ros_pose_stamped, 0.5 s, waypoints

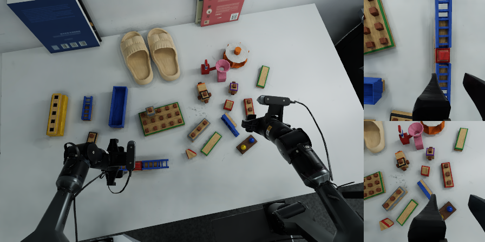R 306 -273 167, 53 -3 -85, -24 -96 -12, 55. L 259 179 84, -4 -26 -96, -98 18 -1, 47. Camera 118 13 930, 29 -6 -96, -19 -98 0
right_pose: {position: {x: 0.3056, y: -0.2733, z: 0.1666}, orientation: {x: -0.951, y: 0.133, z: -0.277, w: 0.022}}
right_gripper: {position: 0.0549}
left_pose: {position: {x: 0.2590, y: 0.1788, z: 0.0843}, orientation: {x: 0.633, y: -0.762, z: 0.087, w: 0.101}}
left_gripper: {position: 0.0467}

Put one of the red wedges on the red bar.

right_pose: {position: {x: 0.4094, y: -0.2335, z: 0.0656}, orientation: {x: -0.964, y: 0.234, z: -0.122, w: -0.026}}
right_gripper: {position: 0.0542}
left_pose: {position: {x: 0.2590, y: 0.1787, z: 0.0843}, orientation: {x: 0.633, y: -0.762, z: 0.087, w: 0.101}}
left_gripper: {position: 0.0475}
